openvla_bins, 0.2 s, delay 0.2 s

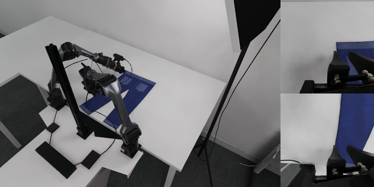R -318 -1 1304, -3 55 83, 81 51 -31, 36. L -140 -178 1475, 35 13 93, 82 43 -37, 37. Camera 1002, 1 -69 -73

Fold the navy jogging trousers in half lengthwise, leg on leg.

127 133 133 127 131 130 93 129 132 132 128 128 128 94
